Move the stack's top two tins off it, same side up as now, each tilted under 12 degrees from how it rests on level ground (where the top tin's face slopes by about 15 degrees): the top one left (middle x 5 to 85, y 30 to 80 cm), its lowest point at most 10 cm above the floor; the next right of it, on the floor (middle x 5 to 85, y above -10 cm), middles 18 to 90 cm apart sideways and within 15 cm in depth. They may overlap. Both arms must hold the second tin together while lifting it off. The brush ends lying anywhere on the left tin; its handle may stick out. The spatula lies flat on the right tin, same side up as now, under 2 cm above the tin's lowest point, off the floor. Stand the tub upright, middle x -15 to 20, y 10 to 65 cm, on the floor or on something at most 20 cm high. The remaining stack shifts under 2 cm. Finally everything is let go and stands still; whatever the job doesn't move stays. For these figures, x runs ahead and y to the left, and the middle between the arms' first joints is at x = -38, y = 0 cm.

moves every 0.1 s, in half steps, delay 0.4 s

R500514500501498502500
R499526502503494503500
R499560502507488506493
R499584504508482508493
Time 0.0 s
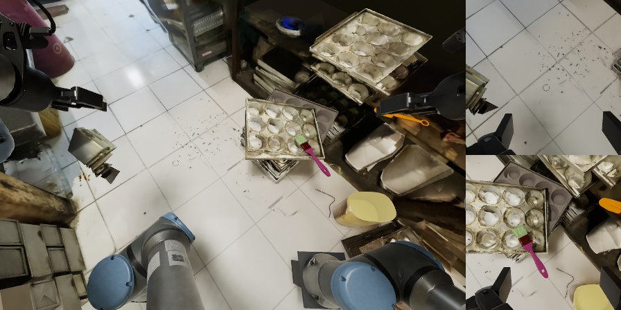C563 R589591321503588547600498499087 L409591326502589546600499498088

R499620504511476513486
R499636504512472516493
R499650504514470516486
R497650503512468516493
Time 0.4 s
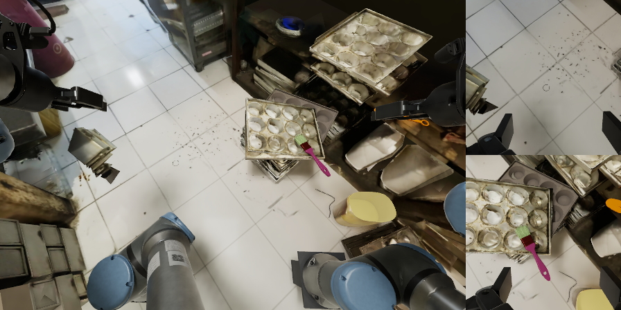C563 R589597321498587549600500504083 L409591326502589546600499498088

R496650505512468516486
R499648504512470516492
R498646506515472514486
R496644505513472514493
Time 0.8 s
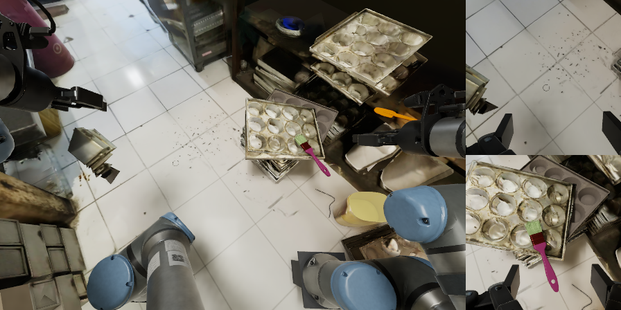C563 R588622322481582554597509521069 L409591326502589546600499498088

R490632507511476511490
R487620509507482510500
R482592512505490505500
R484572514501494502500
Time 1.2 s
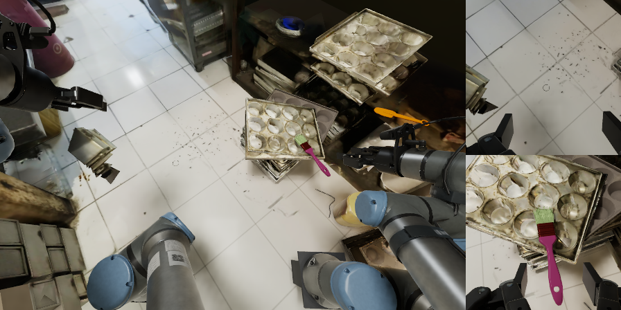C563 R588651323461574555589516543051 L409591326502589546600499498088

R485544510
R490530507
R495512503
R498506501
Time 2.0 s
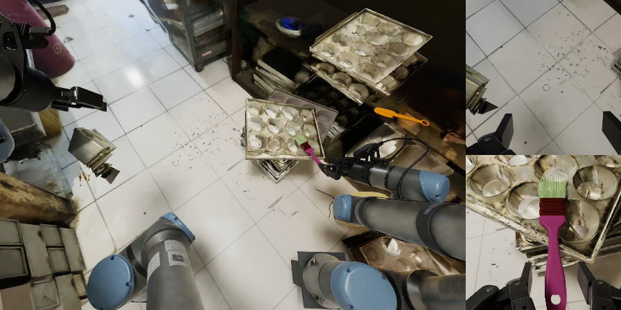C563 R584673326453570554584518551048 L409591326502589546600499498088

R497516503500500500493
R497522503500500500493
R497520503500500500491
R498516501
R498506501500500500460
R498504499500500500461
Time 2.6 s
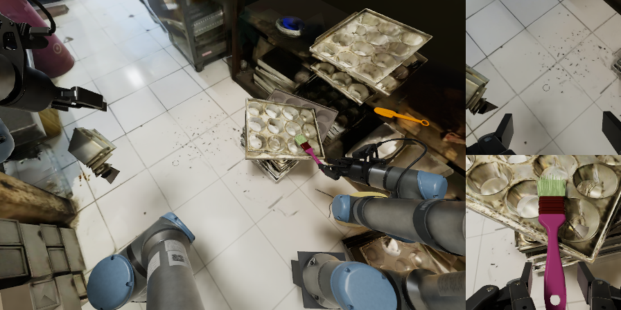C563 R583675326453570554584518551045 L409591326502589546600499498088

R500500500500500500462
R500500500500500500476
R500500500500500500476
R500500500500500500476
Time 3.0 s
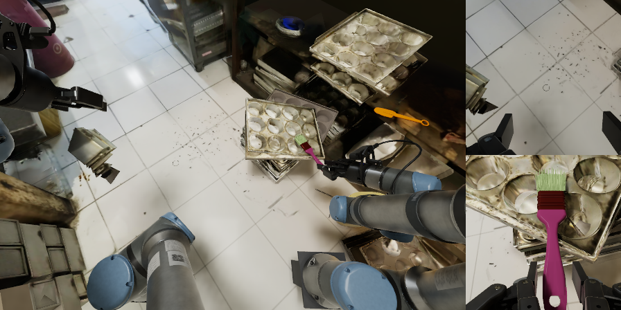C563 R583678327453570554584518551030 L409591326502589546600499498088

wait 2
R502492501
R504484499
R501470504498510499490
R497462510496518501490
R476464526491544502490
R460474539489564501490
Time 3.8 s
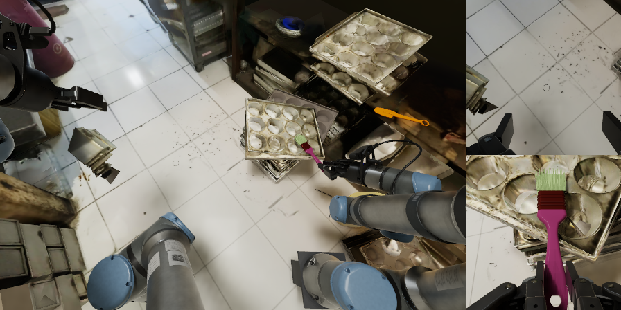C563 R583677327452570554584518551023 L409591326502589546600499498088

R440482550485584502490
R438484551485590502490
R435484553482592503490
R435486553485592502490
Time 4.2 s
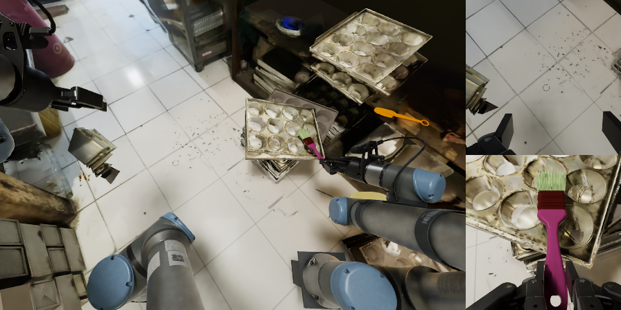C563 R581671330462572558591520535023 L409591326502589546600499498088

R435484554485592502490
R434486552485592502490
R444492543487578503490
R453504535489562501490
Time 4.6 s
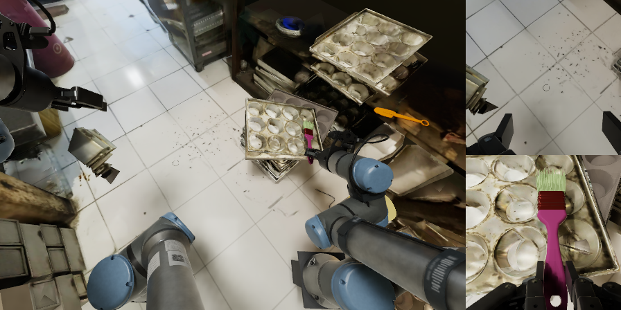C563 R569668340500579561594521472023 L409591326502589546600499498088

R470520519494534500490
R480526511496518501490
R494526500
R494520500
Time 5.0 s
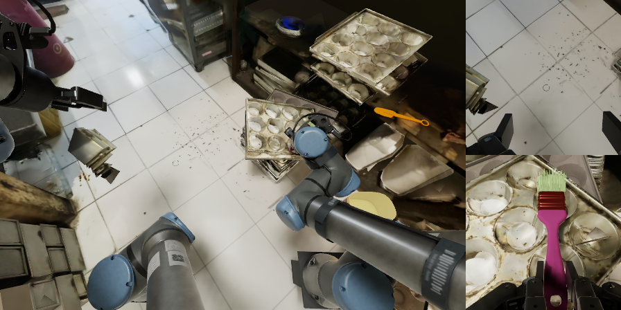C563 R560667347526583549570518431023 L409591326502589546600499498088

R498510501
R498506499
R500500500
hold
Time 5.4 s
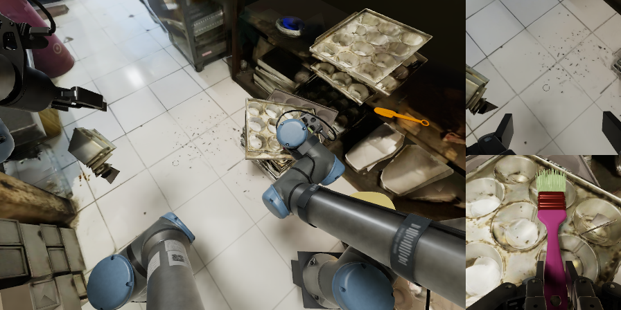C563 R556671349531585543562517423023 L409591326502589546600499498088

R500500500500500500515 L511506505
R500500500500500500515 L523512513498500499500
R500498500500500500516 L554528530493500496492
R500498500500500500509 L575540542490502493492
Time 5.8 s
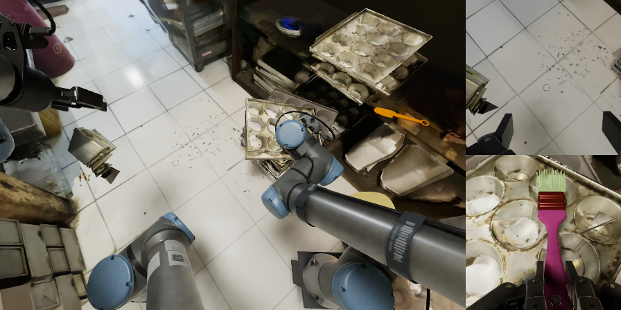C563 R556672349531585543562517423023 L409591326502589546600499498088

R501492498 L606556559488502492484
R499484498 L618562566486502492491
R498466491500498500500 L631568572486500492483
R496454486 L629566572484502491491
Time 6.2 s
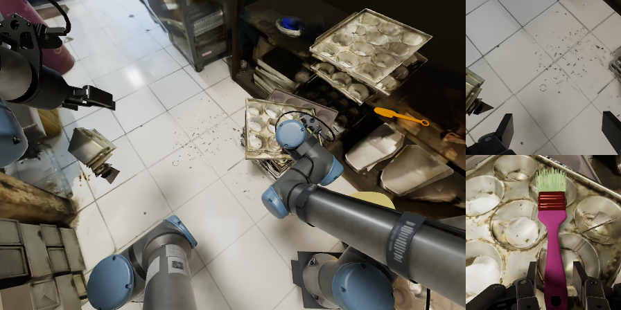C563 R556672349531585543562517423039 L415594329503590544600498498084

R499450483499484498500 L631566572486502492483
R502456484495474495500 L629564572484502491491
R510474486492452492500 L631566572486500490483
R516490488489442489500 L629564572486500490491
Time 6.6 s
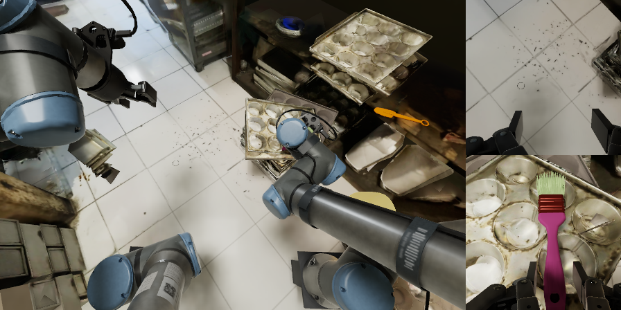C563 R556667348531585543562516424039 L439607342509593535600492497062

R522504489487430488500 L631566572486502490483
R522508489485430487500 L631566572484502491491
R524510490485428487495 L629566572486502492484
R522510489485426486495 L626566571488502492492
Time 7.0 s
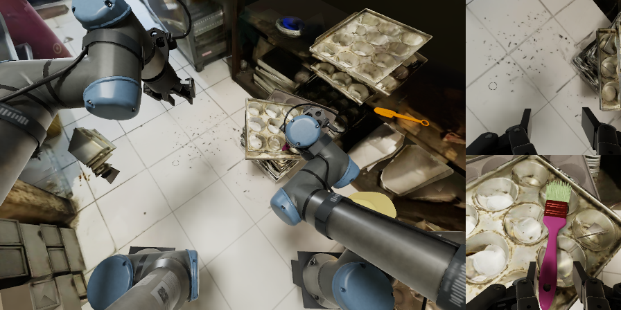C563 R556661345525585546576512437039 L459617354514595527599486498049

R524510490487426486494 L614570569490502493489
R522510489487426488500 L601570568491500495500
R524510488485428487500 L586572565
R524510490485426487500 L576572563
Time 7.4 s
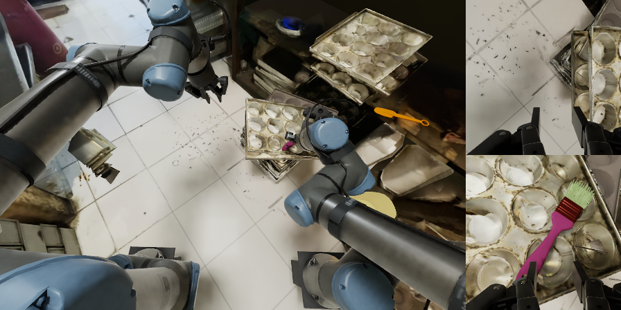C563 R561663343509588546598499482034 L485630368520597517598480498028

R524510490485426486500 L562568555
R524510490485426486500 L553560548
R522510488485426486495 L536540533
R522510488485426487495 L525528523
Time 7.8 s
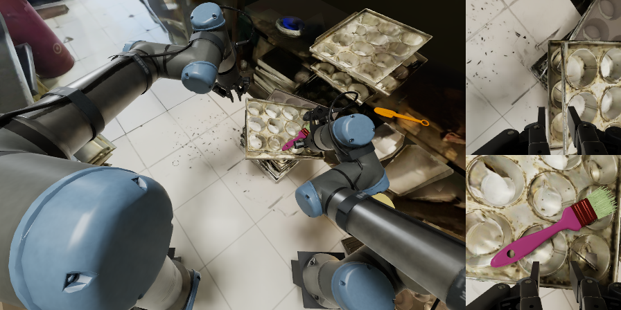C563 R565664341497592539596492528033 L502643380522597513598478499025

R524510488485426487494 L509512511
R524510490485426487500 L505506505
R524510490487426488500
R524510490487428488500
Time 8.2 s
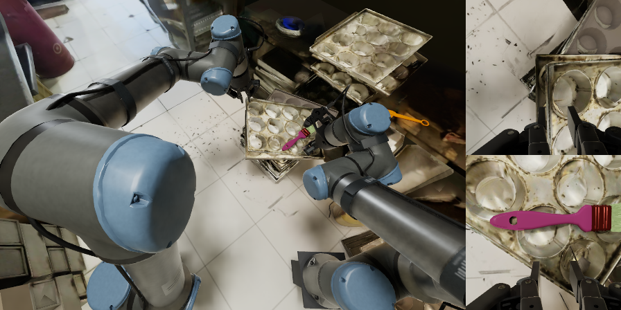C563 R569666339489596527571489569028 L509652387522597513598478499025

R522508489487434488500
R519508491489442489500
R514506494492460492500
R512504495495474495500
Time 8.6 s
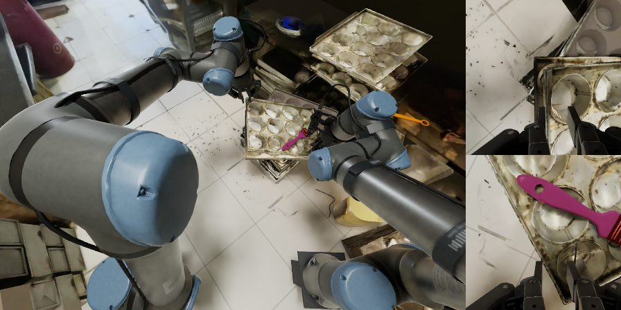C563 R572668338488598514537491592026 L510652387522597513598478499025

R507502498497488497500
hold
hold
hold
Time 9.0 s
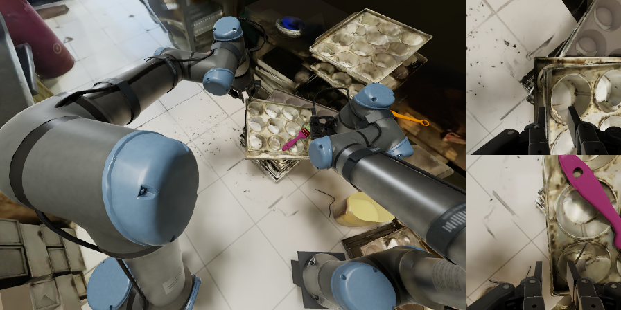C563 R575669336491600504503496600026 L510652387522597513598478499025

hold
R502508501 L502506509
R504514501 L502512515
R508530502 L503526532
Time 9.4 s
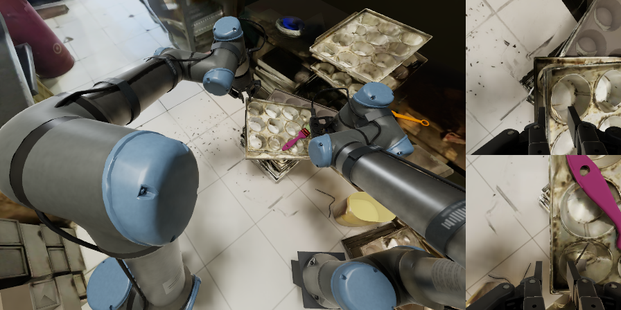C563 R576669336492600503500497600026 L510652388522597513598478499025

R510542501 L502534544502502501500
R510540501 L502532544
R508530500 L499524533
R504512499 L500512515
R502506499 L498506508
hold
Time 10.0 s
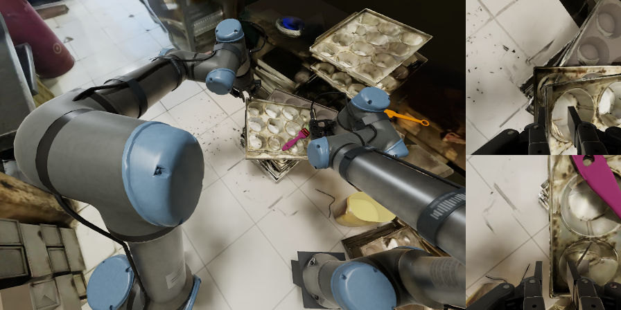C563 R577675336492600503501497600026 L511658394522597514598478498025

hold
R498504499 L496502499
R498506499 L496506501
R496514499 L496512501
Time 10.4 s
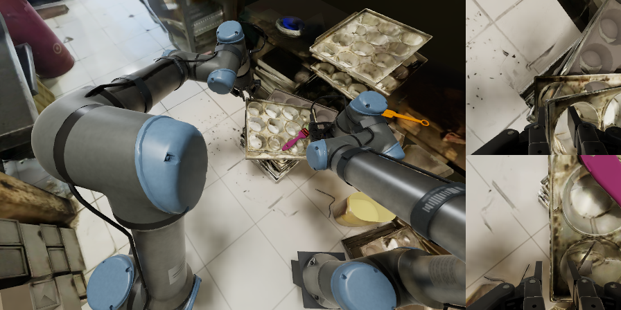C563 R578677337492600503501497600026 L511659396522597514598478498025

R494518500 L496516501
R494516500 L494516498
R496512501 L496514499
R498506499500502500473 L498506499500500500476
R498504499500502500473 L500504500500500500476
R498500499500500500475 L501502498500500500478
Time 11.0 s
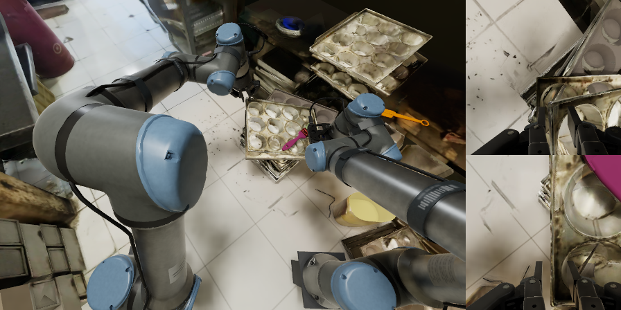C563 R577679337492600503501497600026 L510661396522597514598478498025

R500500500500500500491 L500500500500500500494
R500500500500500500494
R500500500500500500494
R500500500500500500494
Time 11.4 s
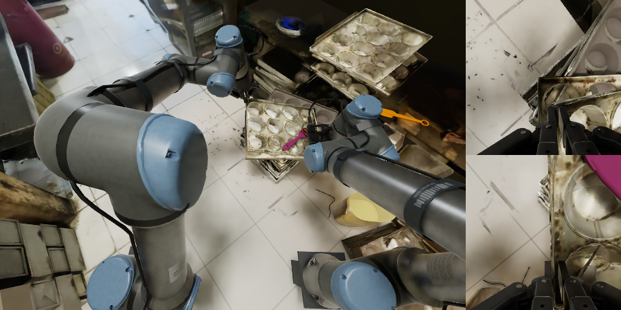C563 R577680337492600503502497600007 L510662396522597514598478498005

hold
R500496500 L499496498
R500492500 L498492499
R498480499 L498480499
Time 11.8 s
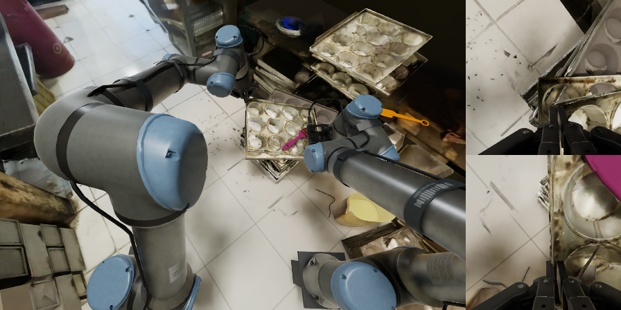C563 R577680337492600503501497600006 L510662396522597514598478498003

R498470501 L498470501
R486460498502498501494 L483458493500498500497
R476460495502496501494 L468456487
R454464493500492500494 L437462472500492500497
R442472492500488500494 L419470463502488501497
R425482502500480500494 L387480452502478501497
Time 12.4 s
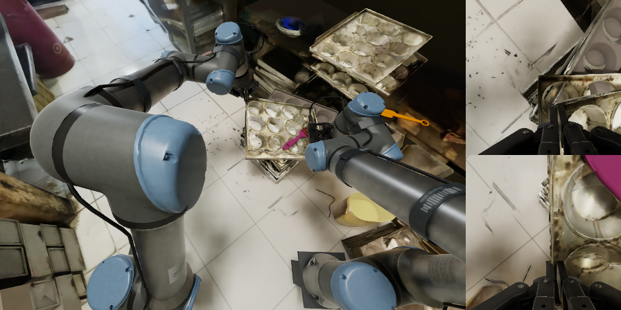C563 R577677336492600503501498600006 L509659396521597513598479498003

R416490512501474502494 L371486447502474501497
R410500533499466502494 L352496442500466500497
R408504545499460502494 L348500441500462500497
R406508561499456502494 L347502438500456500497
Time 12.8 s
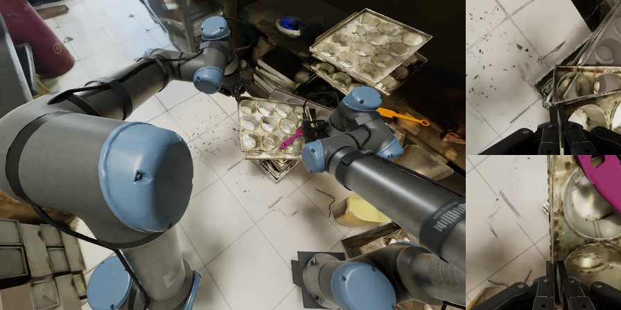C563 R567671334491600502494497600006 L496653389520597515598479505003

R401508564499456502494 L349502437501456502497
R398510569499456502494 L356502437501454502497
R393508570499454502494 L360504436501456502497
R388510573499454502494 L367504434500454500497
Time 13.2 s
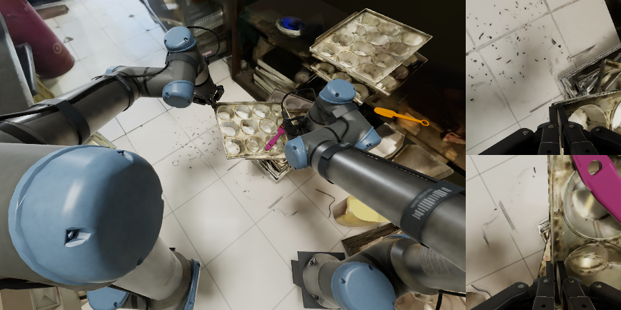C563 R551671341490600499471498596006 L469653378516597518594479528003

R384510573499454502494 L369504434499454502497
R380512574499454502494 L377504434499454502497
R375512575499454502494 L381506436499456502497
R373520568499456502494 L390514434501456502497
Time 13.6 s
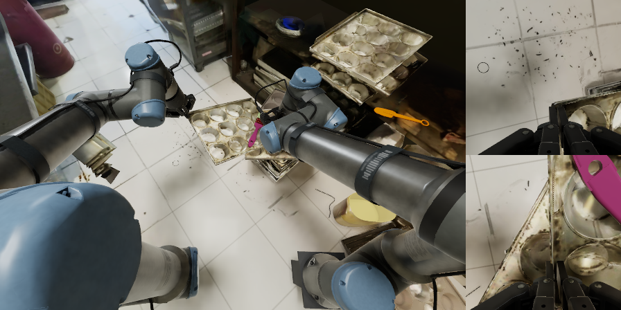C563 R535673352490599496449498586006 L446654368510597521584480550003

R370528563499458502494 L394522433501458502497
R370548549499460502494 L402544429499460502497
R369562538499462502494 L406556428500464500497
R373584523499466502494 L411578423500466500497
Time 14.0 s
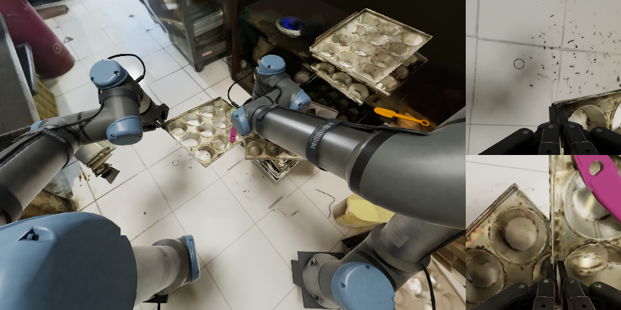C563 R510676367491599493424498565006 L421656354502597522565482574003

R373592516499468502494 L413586424502468501497
R373602510499470502494 L418598423499468502497
R371604509499468502494 L419598425499468502497
R367604508499468502494 L423600426499468502497
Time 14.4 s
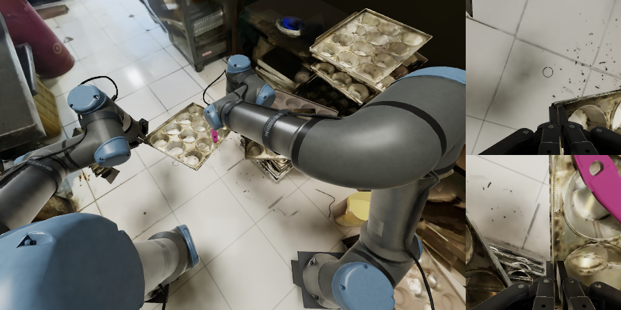C563 R490684374492599490412498548005 L406664343496598522548482586003

R365604506499468502494 L423600426500470500497
R364602503500470500494 L426600430500470500497
R362604503499470502494 L428600430500470500497
R362602503499470502494 L432600433499470502497
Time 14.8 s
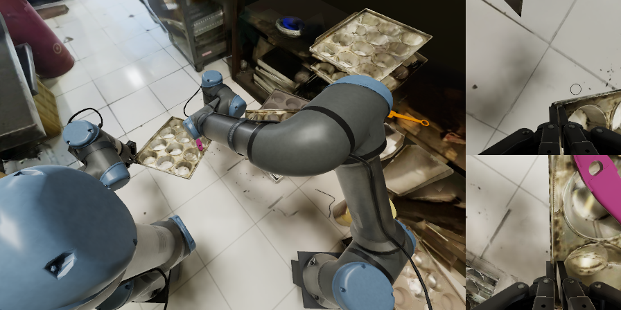C563 R465705376493599488404497527005 L389683327491597520527483595003

R359604498499468502494 L432600433499470502497
R374596498500472500494 L439592443500472500497
R385592497500474500494 L445586451500474500497
R413574499499482502494 L459572468500482500497
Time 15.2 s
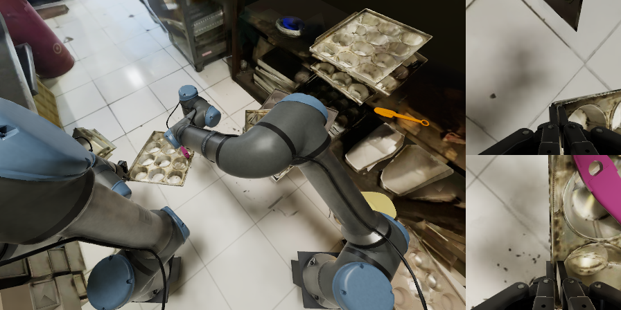C563 R443721377495599487401497511005 L378699316487597518511483598003

R433564496499486502494 L468562474500488500497
R461544497499494502494 L479542488
R475530499 L487530496
R490518499 L493516502
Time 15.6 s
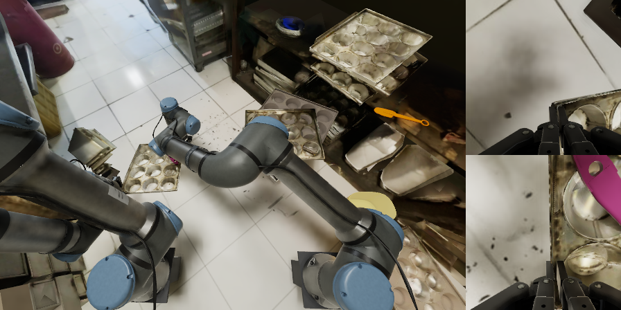C563 R420740377497599486400496492005 L366717305483597515493484598003

R492512498 L496510501
R494504498 L498504501
R496502499
hold
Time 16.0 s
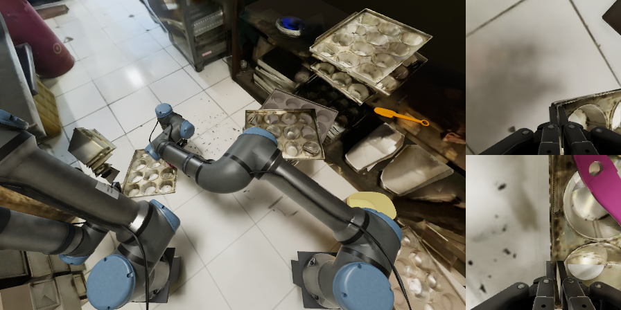C563 R415746377497599486401495490005 L363723304483597515490484598003

hold
hold
R498500499500500500518 L499498502502500501521
R498500499500500500518 L499498502500500500521
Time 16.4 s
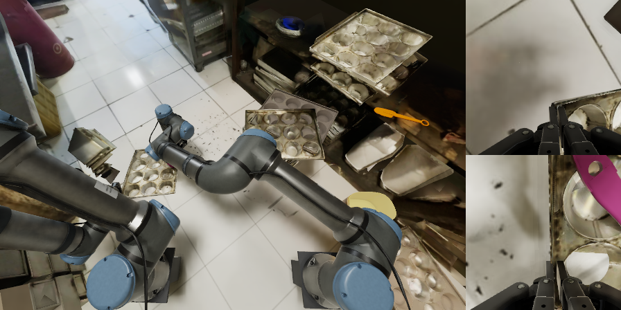C563 R414747377497599486401495490005 L363724304483598515490484598003

R498498499500500500518 L500498500500500500521
R502500501500500500506 L499500498499500502507
R506494502 L502492501
R510486503 L505488504
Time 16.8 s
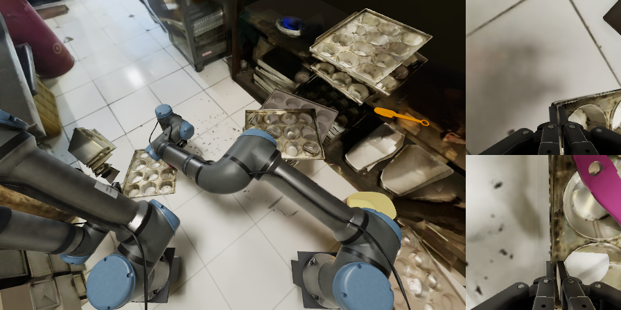C563 R414747377497599486401495490011 L363724304483597515491483598010

R521466506502504499500 L512472510501504498500
R531452507502506499500 L515462513501506498500
R558432508502510499500 L528444525501512498500
R576418509502510501500 L538434534499516498500
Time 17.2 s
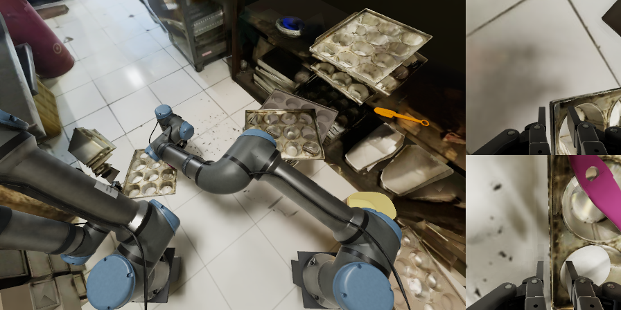C563 R414747376497599485401496489023 L363723304482597515491483598024

R607404509506512502500 L553424548499524496500
R620398511508510502500 L559420556499528496500
R641396508508508502500 L573420566499532496500
R645390507509506505500 L580418570497534497500
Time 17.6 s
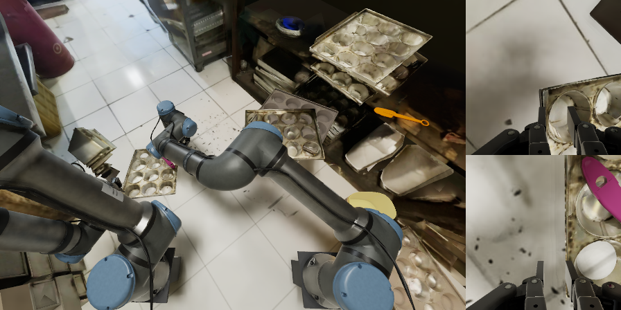C563 R424737377497599486400497494023 L368715308485598516497483599024

R652390505509504505500 L587418576495536496500
R650390507511502505500 L589418577494536498500
R650390507511496505500 L592418578494536500500
R650390505513494506500 L594416578494536500500
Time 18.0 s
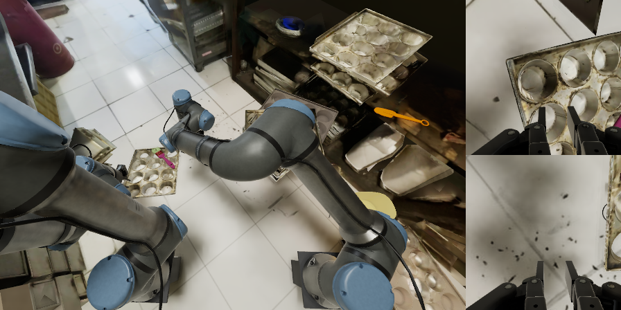C563 R444721378496599490400496499023 L378703317490598517512484598024

R646388504513490504500 L598416579494536500500
R645390503513490504500 L600416580494536500500
R647398495513488504500 L606424575495538503500
R648406490515490504500 L608432574495540505500
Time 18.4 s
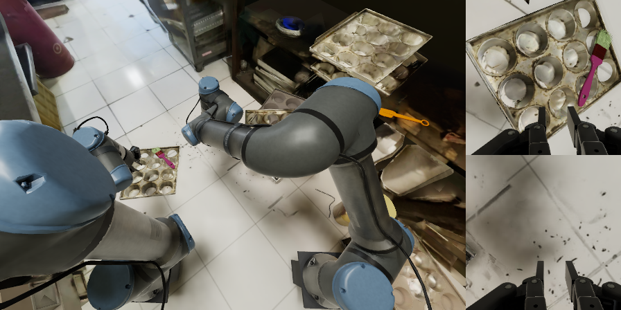C563 R474700378492600497400492498023 L396686332496599515536488592024

R648426475516490502500 L612454569495542505500
R647438466515492500500 L614468567495542505500
R647456450513494497500 L618488560497544503500
R647466443513496497500 L623496557497546503500
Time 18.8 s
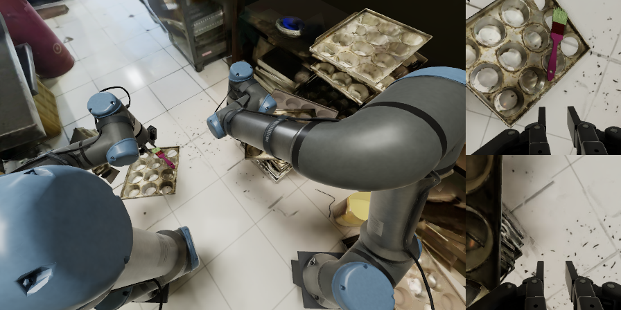C563 R497684378490599504401491491023 L412674345498599512554491583024

R643474436515498498500 L628504555499548504500
R641476436514500496500 L631504558499546504500
R633476431512504493500 L634506556501546504500
R632478429512506493500 L638506557503546503500
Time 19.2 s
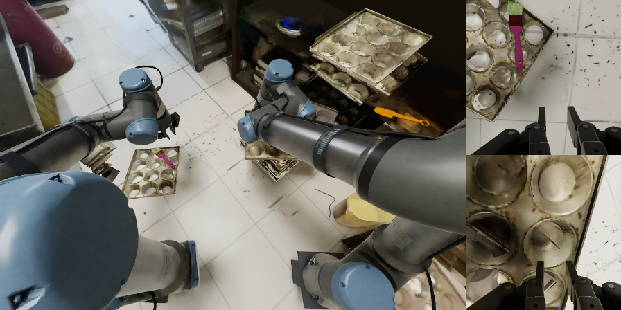C563 R523674371490599512401492486023 L433669357499599510575494566024

R622480428512510493500 L641506554503548503500
R618482427510512493500 L645506555506546502500
R611488438508514492500 L646510556504542501500
R608494447507514491500 L643514553504538499500
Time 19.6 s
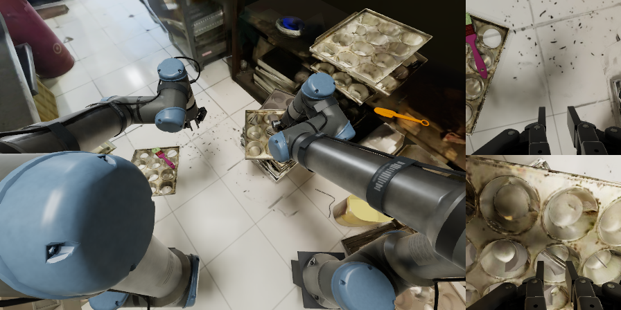C563 R548670358493598520401496486023 L457670367499599510591496542024

R600506468506514493500 L633520552504532499500
R595512481505514495500 L625524550504526499500
R579520499503510497500 L600526543502516499500
R567522506501508496500 L581524537501512498500
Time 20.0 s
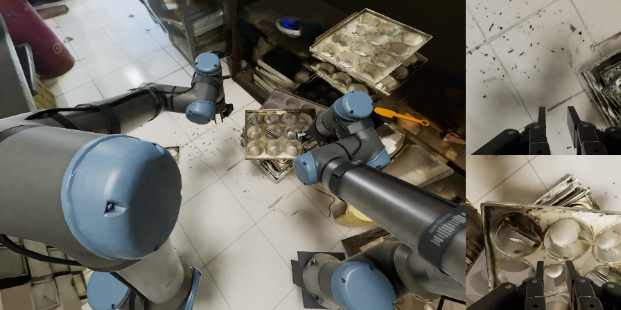C563 R572667345500596527400502494023 L486672379502599514599496512024

R543518510 L550518522500506500500
R529510508 L535512516
R513502506 L515506504
R507500504 L506502502
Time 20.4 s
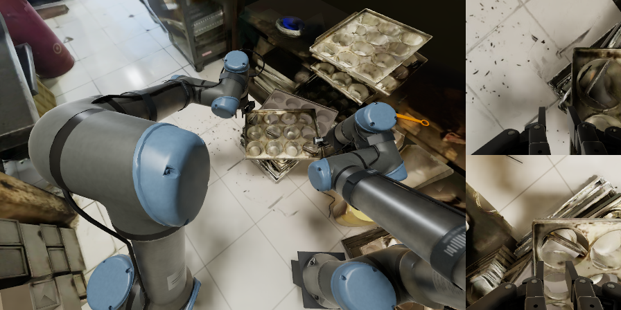C563 R585670343504596528400504500023 L503676386505599515600495500024

hold
hold
hold
hold
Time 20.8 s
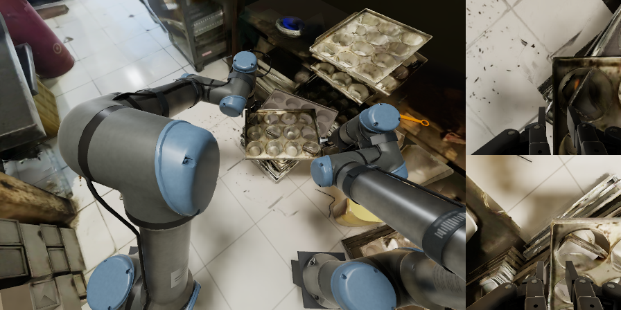C563 R590672344506596528400505502023 L509678389505599515600495498024

R500506500 L502506507
R500514500502502501500 L502512515
R501532498 L505528533
R501544498 L504538545502502501500
R501542496 L505538543
R501532498499502498500 L502528532
R501514498 L500514515
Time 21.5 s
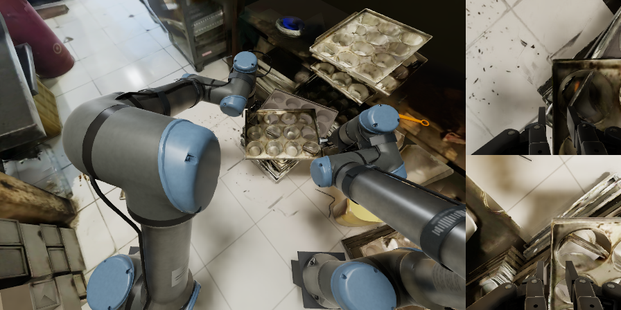C563 R590673344505596529400505502023 L510679390505599515600495498024

R500508500 L498506508
hold
hold
hold
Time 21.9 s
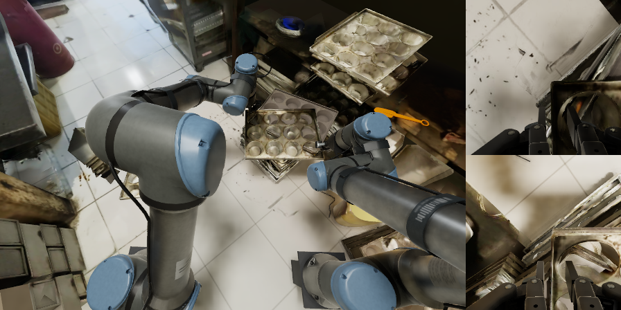C563 R590680344507596529400506503023 L511685397505599516600496497024

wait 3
R501502498 L500504500
R501506498 L500506500
R501512498 L500514500
R500518500 L500518500
R500516500 L500516500
R500512500 L500512500
R500504500500500500476 L500506500500500500476
